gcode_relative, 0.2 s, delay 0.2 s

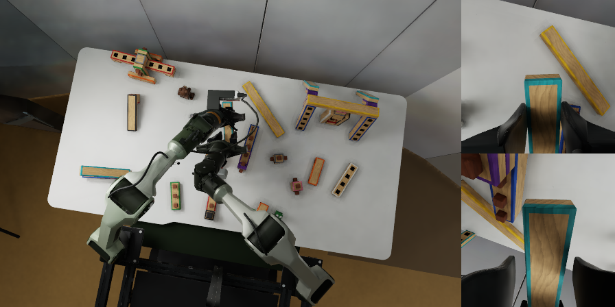R 390 18 99, 65 -18 -74, -10 94 -31, 46. L 468 36 130, 44 -23 -87, 9 -95 30, 31. Camera 210 -23 1295, 11 2 -99, 18 -98 0

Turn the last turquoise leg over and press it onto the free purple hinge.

T1 G91 G1 X0.5 Y-0.5 Z-0.8 A0.0 B0.0 C0.0 S46.5
T2 G91 G1 X0.0 Y0.0 Z0.0 A0.0 B0.0 C0.0 S0.0
